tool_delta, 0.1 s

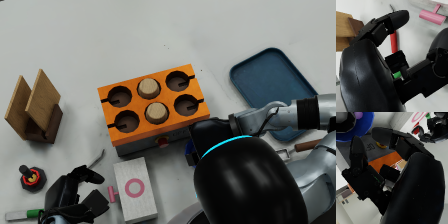R 82 875 323, -15 92 36, -84 7 -54, 18, tips 13 74 130, 13 95 130, -36 41 63. L -144 890 227, 68 71 18, 24 1 -97, 48, tips 1 -59 132, 1 -113 133, -41 -45 60. Camera 950, 0 90 43, 100 0 0

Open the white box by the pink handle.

R500500500500500500506t500500500 L499501507500500500507t500500500i500501500
